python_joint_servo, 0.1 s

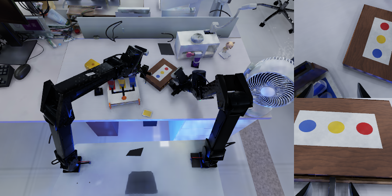R joints 2 108 42 29 -34 -25, 419 -185 21, 61 59 -53, 70 -71 1, 40. L joints -40 109 91 -30 -13 -8, 420 0 148, 60 -26 -76, -43 -90 -3, 47. Camera -121 -16 832, 48 -2 -88, -3 -100 1
right.servo_j([0.036, 1.888, 0.741, 0.505, -0.596, -0.437])
right.gripper.move(0.040)
left.servo_j([-0.691, 1.908, 1.593, -0.517, -0.222, -0.146])
left.gripper.move(0.047)

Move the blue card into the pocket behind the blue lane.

right.gripper.move(0.041)
left.servo_j([-0.686, 1.771, 1.471, -0.438, -0.352, -0.239])
